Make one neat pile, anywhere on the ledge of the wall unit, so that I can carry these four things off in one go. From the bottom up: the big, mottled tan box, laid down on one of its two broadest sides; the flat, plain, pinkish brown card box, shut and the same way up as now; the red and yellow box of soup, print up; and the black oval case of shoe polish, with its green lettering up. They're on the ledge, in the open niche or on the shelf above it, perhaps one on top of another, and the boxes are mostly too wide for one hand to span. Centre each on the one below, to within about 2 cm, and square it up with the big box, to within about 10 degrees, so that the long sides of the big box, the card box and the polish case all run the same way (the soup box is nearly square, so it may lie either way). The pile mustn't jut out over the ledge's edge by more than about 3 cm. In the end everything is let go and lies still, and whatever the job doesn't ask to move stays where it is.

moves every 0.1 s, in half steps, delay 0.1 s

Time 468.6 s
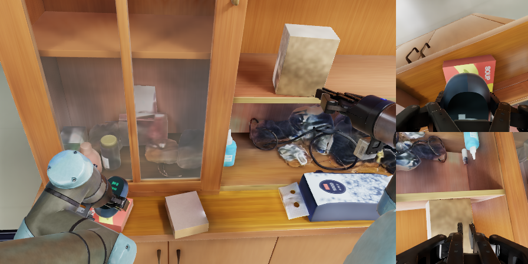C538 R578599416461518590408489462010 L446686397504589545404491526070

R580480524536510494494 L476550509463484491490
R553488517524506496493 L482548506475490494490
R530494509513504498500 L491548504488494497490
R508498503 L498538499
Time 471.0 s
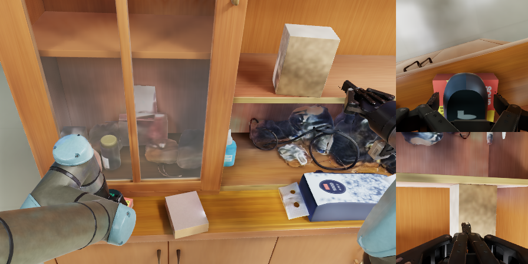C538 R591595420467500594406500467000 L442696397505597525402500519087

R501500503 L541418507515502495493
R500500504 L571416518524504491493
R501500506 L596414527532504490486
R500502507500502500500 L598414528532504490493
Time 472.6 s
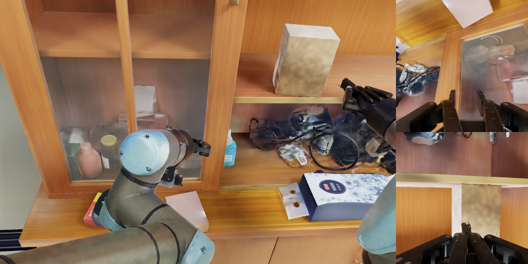C538 R592595423469500595405500469000 L505637413528554580405504531037

R501502506 L599414526531506489487
R499500506 L599414526531506491493
R499500506 L598416528531506491487
R500502507 L600416529531504491492
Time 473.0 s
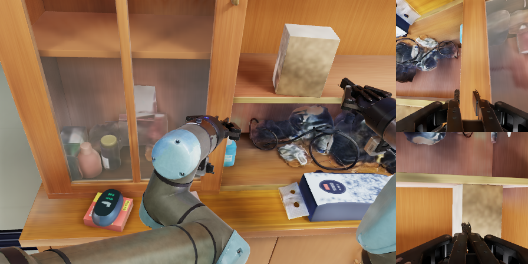C538 R592596424470500595405500470000 L523622417533535587406503535023

R501502506 L597416530531504489486
R501502506500502500500 L597416530532504490492
R500500507 L594418530531504491487
R500500507 L591422531529504492494
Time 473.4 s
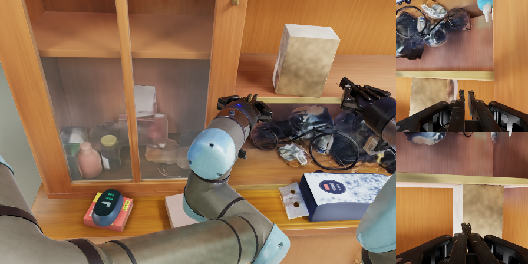C538 R592596424470500595405500470000 L541607423537515592407502537009

R501500506 L571438526521504492492
R501502503 L554452519518504494500
L528476508509502496500
L512488503
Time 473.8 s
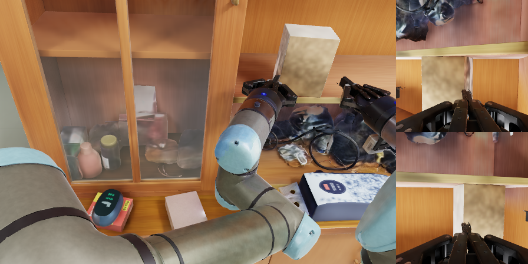C538 R592596425470500596404500470000 L553596427540501592408500540001

hold
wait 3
R500500519 L500498519
R502500539 L501498536
R503500568 L501500567
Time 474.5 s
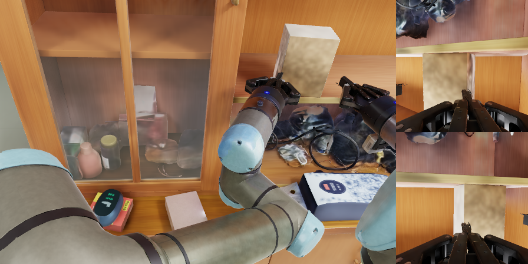C538 R592596427471500596404500471000 L554595429540500592408500540001

R505500583 L502502584
R503500586 L503502589
R500502580 L504502580
R495502553 L509502553
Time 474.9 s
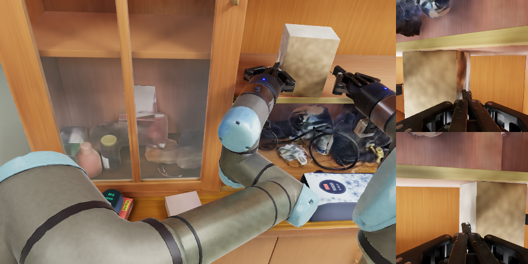C538 R592596441471500596404500471000 L555595443540500592408500540001

R491502534 L512502533
R488502511 L514502511
R487502506 L513502506
R490500501 L507502500
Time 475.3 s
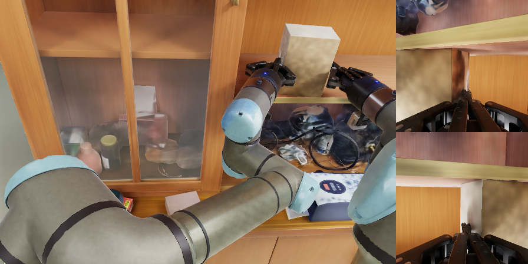C538 R591596447471500596404500471000 L557596449540500592408500540000

R493500500 L507502500
R496500500 L507500497
L506500499
L504500498
L505500496
L505502496
L505500496
L504500498
L504500498
L504500498
L504500498
L504500498
R498490499 L504490498
R498478499 L504480498
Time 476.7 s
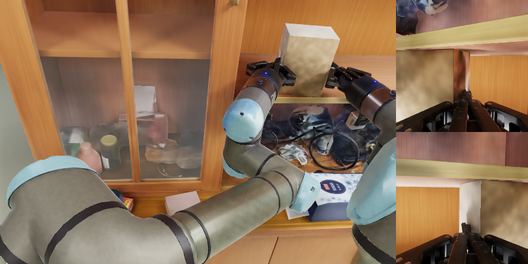C538 R591596447471500596404500471000 L557596449539500592408500539000

R498468499 L504468498
R497464498 L502462497
R497476498 L502472497
R497486498 L502484497
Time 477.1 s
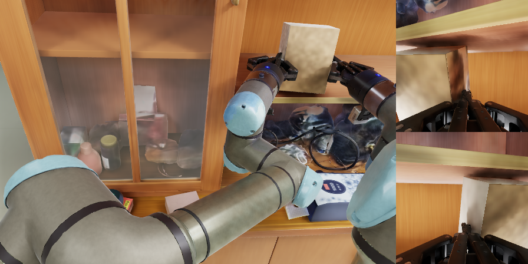C538 R591592448471500596404500471000 L557592449539500592408500539000

R497496498 L502492497
R497496498 L502494497
R497496498 L502494497
R497496498 L502494497
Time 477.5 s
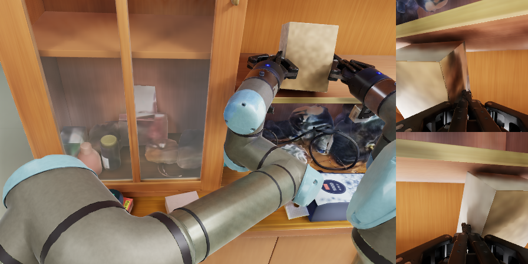C538 R591591448471500596404500471000 L557591449539500592408500539000

R497496498 L502494497
R497496498 L502494497
R497496498 L502494497
R497498498 L502496497
L502496497
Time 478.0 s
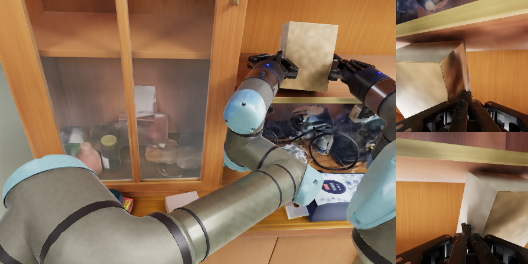C538 R591591447471500596404500471000 L557591449539500592408500539000

L502496497
L504496498
L503496499
L503496499
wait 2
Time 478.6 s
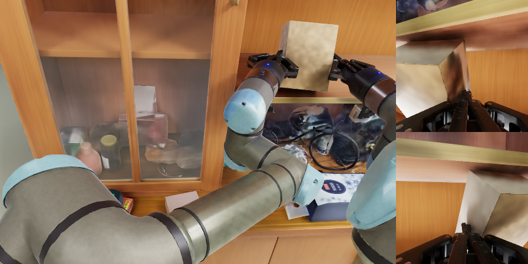C538 R591591447471500596404500471000 L557590449539500592408500539000

hold
R496498500
R496498500 L504500498
R496488495 L504490493
R494478491 L504480490
R494470487 L503470488
R494470487 L504468486
R496480491 L505478489
R496492495 L504490493
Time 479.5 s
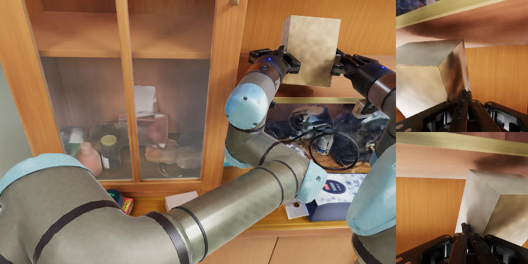C538 R590586446471500596404500471000 L557586448539500592408500539000

R496500500 L505498496
R496500500 L505498496
R496500500 L504498498
R496500500 L504498498
R496500500 L504498498
R496500500 L504498498
R496500500 L504498498
R496500500 L505498496
R496500500 L505498496
R496500500 L504498498
R496500500 L504498498
R494498487498500499500 L503498483499500502500
R495498474496498500500 L503498469497500501500
R495498452493498500500 L501496449493500500500
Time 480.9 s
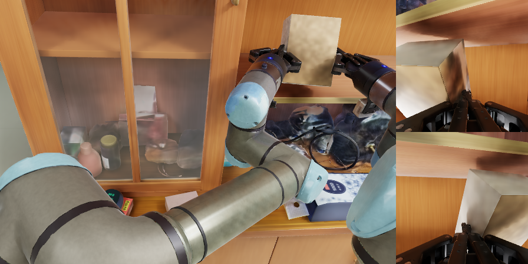C538 R590586444471500596404500471000 L557586446539501592408500539000

R494498442493498500500 L502496440491500499500
R491496431491498499500 L501496430490500501500
R492498429489498498500 L502496426491500499500
R492500426488496500500 L499500422488500500500
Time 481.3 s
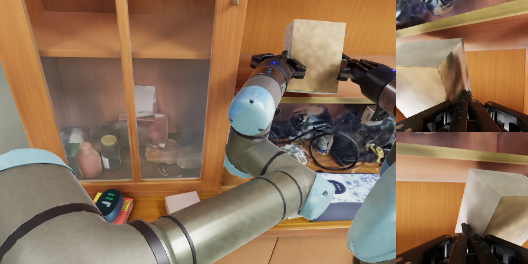C538 R590585434471506595404498471000 L557585436539506592408502538000

R491504428488496500500 L498504423487498499500
R491512428486496500500 L498512423484498499500
R489516427484498499500 L497516425484498499500
R487526430481498500500 L494526426484500499500
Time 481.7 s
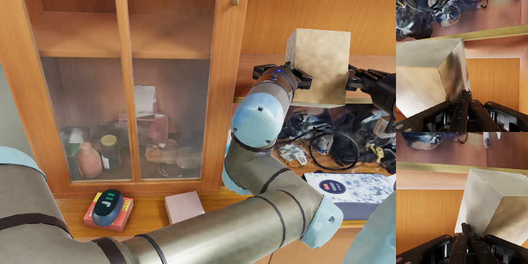C538 R589587421469514594405496470000 L556587422537514592407506537000

R485532434481496500500 L492532429482498498500
R485546441479496499500 L492544436479498499500
R484552446479496499500 L492550441477498500500
R482564458478496501500 L489562453477498500500
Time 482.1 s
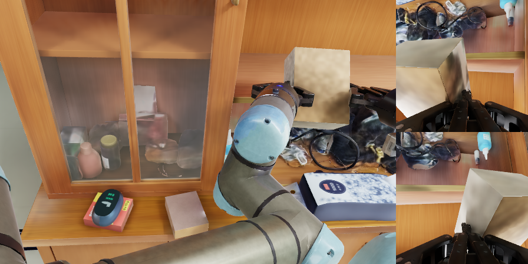C538 R587593409468526591405492469000 L554594410536525590407510534000

R482568465478496501500 L490568459478498498500
R482576477478496501500 L489574472479498499500
R482578484477496500500 L490576478479498499500
R481582493478496501500 L489578488478498501500
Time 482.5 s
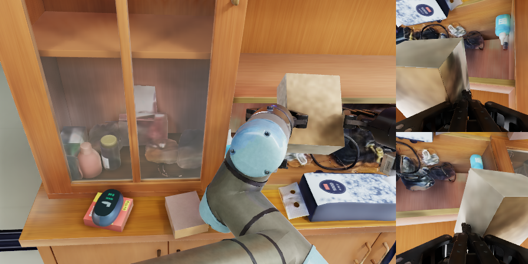C538 R585606403466538586406488469000 L551607403534537586406515531000

R480582497479496499500 L488580493478498498500
R480584502479496499500 L487580499479498499500
R480586506478496501500 L487582502479498499500
R480586506478496501500 L488584504479498499500
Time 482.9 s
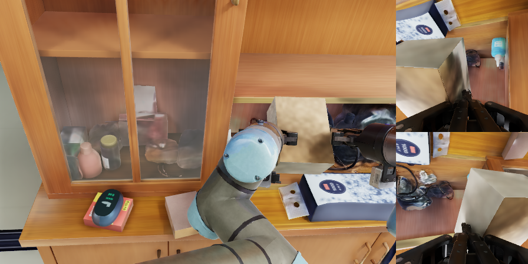C538 R582621403465550580406484469000 L549621402533548581406520527000

R480586506480496502500 L488586504479498499500
R480586506481496500500 L488584504479498499500
R480588506480496502500 L486584503479498499500
R480586506478496501500 L486584503479498499500
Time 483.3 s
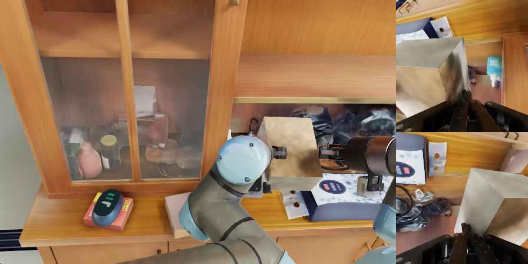C538 R579636405464559572407480469000 L546637403532558575405523523000

R480586506478496501500 L489584503479498499500
R480584506479496499500 L488582504481498500500
R480584506481496500500 L488582504479498499500
R481582507480496502500 L488580504481498500500
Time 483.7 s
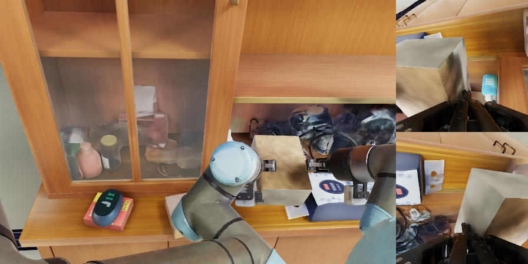C538 R577652406463568563407477470000 L543652404531567567405526518000

R482582510480498502500 L490580505481498500500
R484578511483498501500 L492574509484498499500
R484578511484498499500 L490572513485498498500
R485574512486496500500 L492568514487498499500
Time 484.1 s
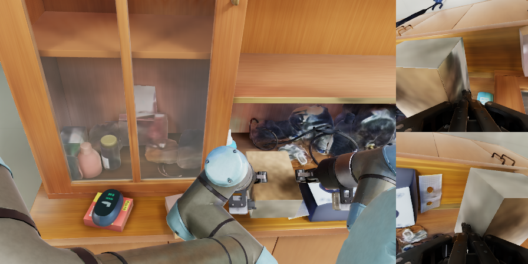C538 R574666408462575554408473472000 L541667405530575559405527513000

R484572514486498500500 L492566516487498499500
R486568515487498502500 L494564517488498500500
R485566517488498500500 L493564519489498498500
R487564518490498501500 L494560517491498499500
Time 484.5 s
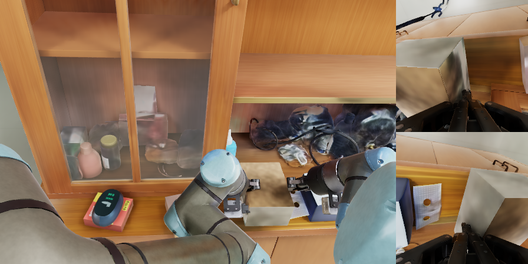C538 R572679410462579547408471473000 L539679407529579553405529510000

R488562519490498501500 L495556520491498499500
R490552515492498502500 L497544517491500499500
R491542511493498500500 L498538515494500499500
R492524505 L499520509
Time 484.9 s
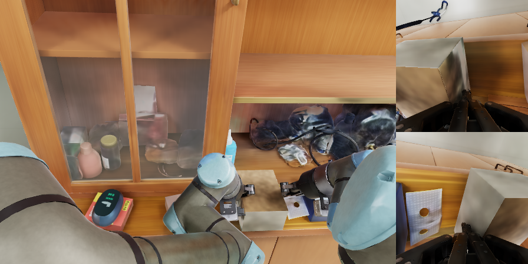C538 R571689414461582543408470474000 L538689410529582549405529507000

R494512501 L501508506
R496502500 L503496502
R497502498 L503496502
R497502498 L503496502
R497502498 L503496502
R497502498 L503496502
R497502498 L503496502
R497502498 L503496502
R497502498 L503496502
R497502498 L503496502
R497502498 L503496502
R497502498 L503496502
R497508501502500501500 L502502504503500499500
R496516502503500502500 L503510507504500500500
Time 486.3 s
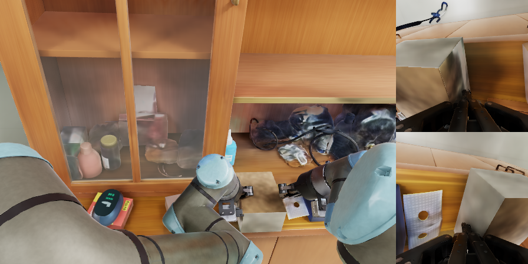C538 R571691414461582542408470474000 L537691411529583548405529507000

R495522504505500503500 L502516508506500501500
R495522504505500503500 L503518507506500501500
R494518501 L502516504
R496516500 L503512502
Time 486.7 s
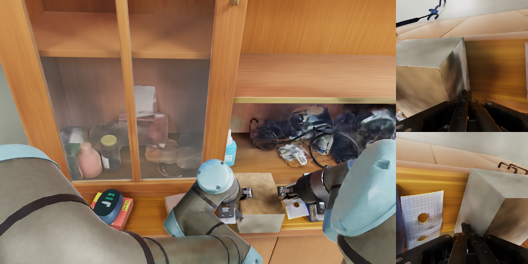C538 R571694416461580545408470473000 L537694412528581551404528508000

R497510498 L503506499
R497506498 L503502499
R499504497 L500502500
R504504498 L496500500
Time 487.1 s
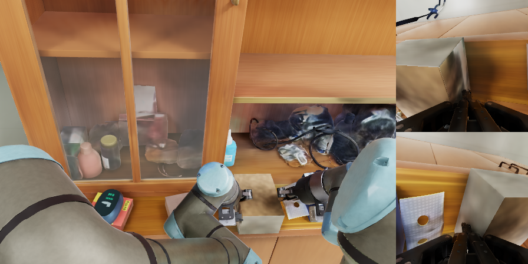C538 R571695416461580545408470473000 L537695412528581551404528508000

R506504499 L493500500
R510504499 L488500500
R507502500 L490500501
R506502499 L492498502
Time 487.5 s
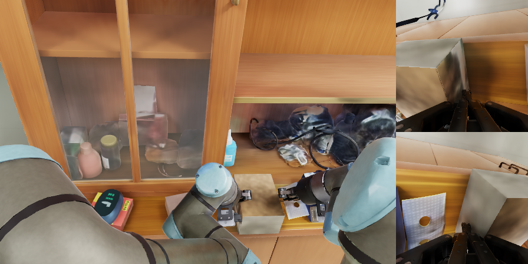C538 R572696416460580545409470473000 L537695412529581551405529508000

L496498502
L496498502
L496498502
L496498502
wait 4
R503482492 L499482490
R505464484 L499466483
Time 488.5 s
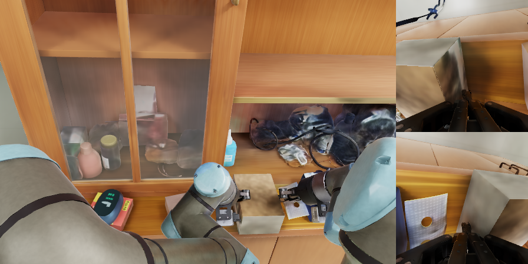C538 R572696415460580545409469473000 L536695412528581551404528508000

R499430471 L496438469
R492412464498498499500 L493424462
R449418473493496496500 L468448464499498494500
R412438485488494493500 L446484473497496493500
